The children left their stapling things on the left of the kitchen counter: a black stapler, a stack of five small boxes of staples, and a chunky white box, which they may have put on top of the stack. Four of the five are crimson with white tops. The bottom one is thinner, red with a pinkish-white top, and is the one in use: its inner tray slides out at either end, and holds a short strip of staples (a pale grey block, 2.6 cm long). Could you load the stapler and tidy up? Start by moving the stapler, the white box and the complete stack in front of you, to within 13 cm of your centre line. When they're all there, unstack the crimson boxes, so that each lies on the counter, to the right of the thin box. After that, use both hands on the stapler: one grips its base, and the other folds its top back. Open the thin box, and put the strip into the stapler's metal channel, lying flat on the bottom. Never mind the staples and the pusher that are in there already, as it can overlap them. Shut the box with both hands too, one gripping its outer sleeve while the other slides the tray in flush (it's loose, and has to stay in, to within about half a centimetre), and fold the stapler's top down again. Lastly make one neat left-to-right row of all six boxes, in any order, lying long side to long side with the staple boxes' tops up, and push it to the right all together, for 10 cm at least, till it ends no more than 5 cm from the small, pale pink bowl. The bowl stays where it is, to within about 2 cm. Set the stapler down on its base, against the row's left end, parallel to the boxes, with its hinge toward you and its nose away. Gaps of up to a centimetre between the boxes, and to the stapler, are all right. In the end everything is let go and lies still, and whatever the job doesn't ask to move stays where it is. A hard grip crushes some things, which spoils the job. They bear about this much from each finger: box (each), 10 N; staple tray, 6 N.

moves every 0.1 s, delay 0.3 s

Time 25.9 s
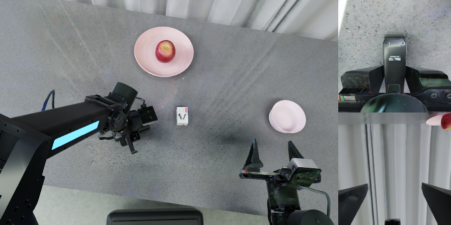C570 R568620277507513599400498507085 L479673293519598509469497595034

L510504487498515497500
L510504486498514497500
L509506487497509497500
L508508489497505496500
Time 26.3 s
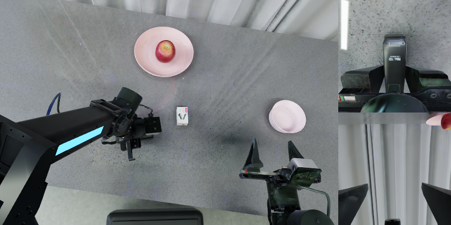C570 R568620277507513599400498507085 L481673290520598507486496599034

L507509490497503496500
L507509491498502497500
L508509491498502497500
L506507492498502497500
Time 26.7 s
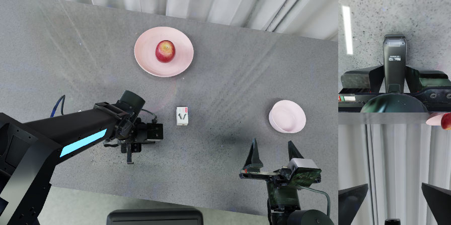C570 R568620277507513599400498507085 L482674287520598504496497600034

L504504494497501497500
L504503495497500497500
L504503494497500497500
L505502495498500497500
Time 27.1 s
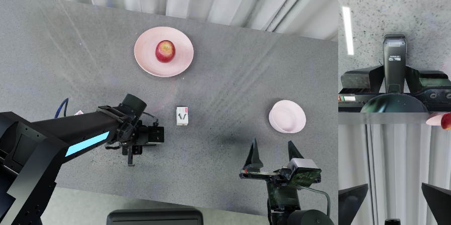C570 R568620277507513599400498507085 L483676286521598504497496600034

L505502495498500497500
L503502496498500497500
L502501496
L501501498
hold
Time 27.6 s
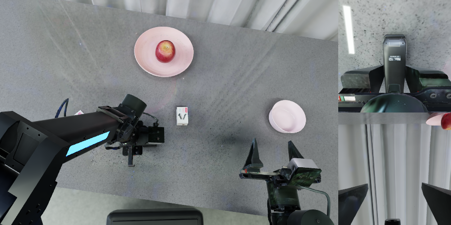C570 R568620277507513599400498507085 L484677286522597503498498600034

hold
L500500499500500500514
L500500499500500500511
L500500500500500500506
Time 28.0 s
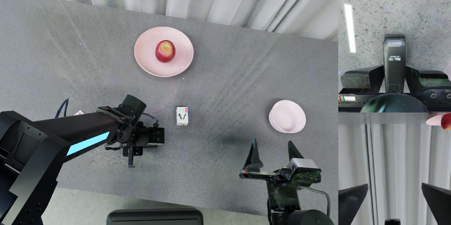C570 R568620277507513599400498507085 L484677285523597502498499600034

hold
hold
hold
L499486500
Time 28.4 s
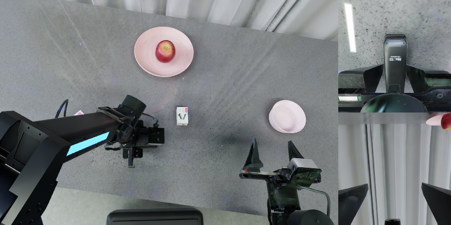C570 R568620277507513599400498507085 L484677285524597502498499600044

L498472500
L493456497500499499500
L488449493500497498500
L480461486500494495500
L475476479499492493500
L472484477499492492500
